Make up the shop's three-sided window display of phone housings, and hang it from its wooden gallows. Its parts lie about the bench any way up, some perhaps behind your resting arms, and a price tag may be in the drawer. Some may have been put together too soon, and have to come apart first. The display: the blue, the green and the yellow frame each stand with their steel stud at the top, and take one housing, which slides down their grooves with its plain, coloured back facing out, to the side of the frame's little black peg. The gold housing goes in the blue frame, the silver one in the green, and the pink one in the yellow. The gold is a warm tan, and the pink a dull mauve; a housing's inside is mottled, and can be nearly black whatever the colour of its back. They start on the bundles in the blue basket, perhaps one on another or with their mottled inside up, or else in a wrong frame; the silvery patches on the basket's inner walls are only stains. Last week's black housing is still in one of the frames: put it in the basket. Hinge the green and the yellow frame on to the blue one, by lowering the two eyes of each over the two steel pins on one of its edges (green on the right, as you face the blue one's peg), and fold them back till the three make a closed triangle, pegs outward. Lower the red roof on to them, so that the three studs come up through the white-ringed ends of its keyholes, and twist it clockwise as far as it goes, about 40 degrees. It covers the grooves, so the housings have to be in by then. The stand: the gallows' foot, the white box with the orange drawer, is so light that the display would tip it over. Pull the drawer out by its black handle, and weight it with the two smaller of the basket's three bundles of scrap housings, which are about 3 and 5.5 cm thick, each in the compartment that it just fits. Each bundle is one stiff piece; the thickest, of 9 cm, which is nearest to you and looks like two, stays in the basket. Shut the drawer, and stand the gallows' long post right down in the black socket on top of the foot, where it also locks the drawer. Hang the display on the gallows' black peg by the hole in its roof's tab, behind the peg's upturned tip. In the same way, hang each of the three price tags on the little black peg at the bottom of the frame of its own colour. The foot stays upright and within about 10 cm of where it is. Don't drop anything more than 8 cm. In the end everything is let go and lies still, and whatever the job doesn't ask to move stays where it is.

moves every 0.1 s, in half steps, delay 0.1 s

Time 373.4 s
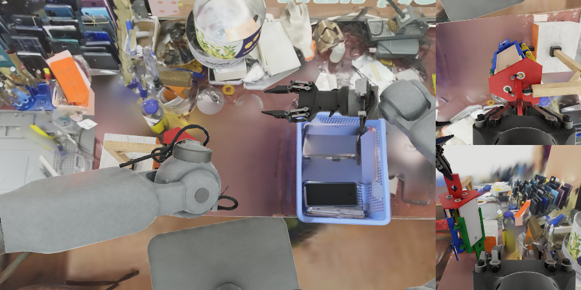C576 R529738337408537512514503599053e641673253 L482718303493592539401488512010e410612247

L486502498498498488492
L486502498499498490492
L488504498499500492492
L492504497499500494492
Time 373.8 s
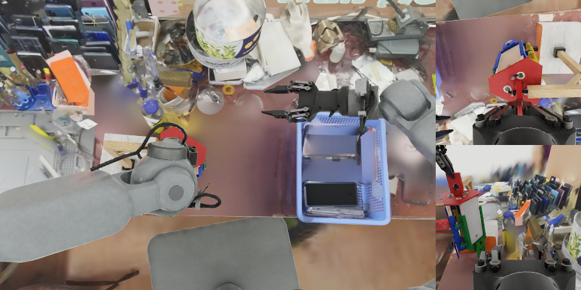C576 R529738337408537512514503599053e641673253 L479718303500592539401495511010e403615242

L498508498
L502512498
L504516497
L506516497e495516509
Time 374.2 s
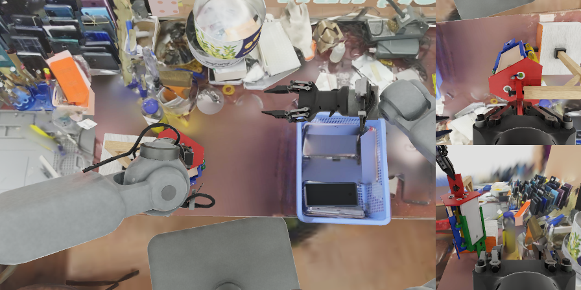C576 R529738337408537512514503599053e641673253 L478719304501592539401497511010e400617241

L506510497e495514507
L506504497
L504500499
hold
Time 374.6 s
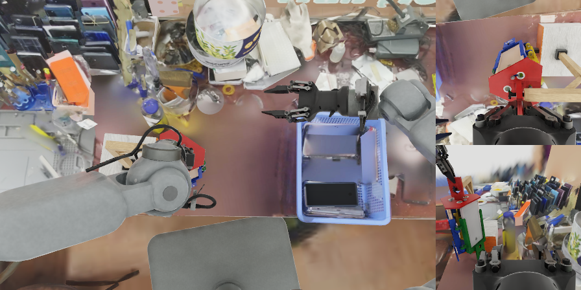C576 R529738337408537512514503599053e641673253 L478721303501592538401497511010e400619243

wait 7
L500500500500500498522
L500500500500500500522
L498502498498500500517
L499504496
L499504496
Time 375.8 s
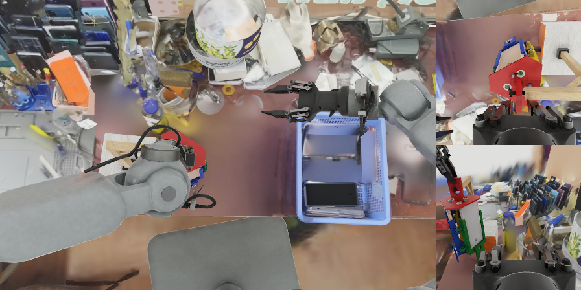C576 R529738337408537512514503599053e641673253 L479720304502592539401498511030e400619242

L499504496
L499504496
L498490498
L498476498
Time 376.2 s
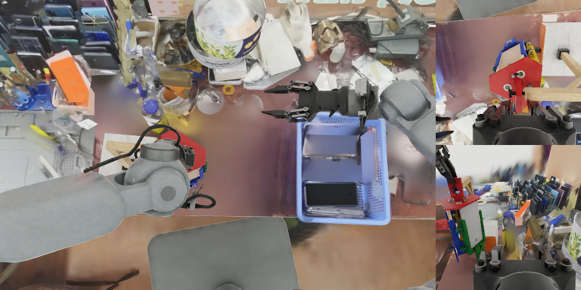C576 R529738337408537512514503599053e641673253 L479720303503592538401498511030e399619242

L499450496
L499434490
L500420484
L499416478e483488461
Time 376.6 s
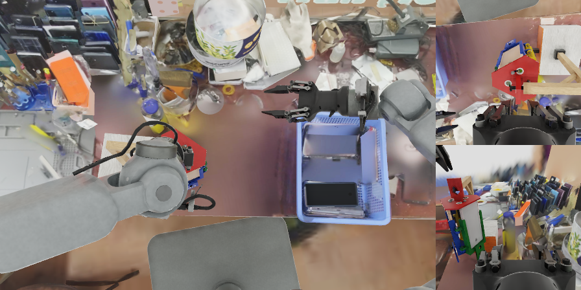C576 R529738337408537512514503599053e641673253 L478710301502593537401498511030e398616237

L500448488e486500480
L502484498
hold
hold
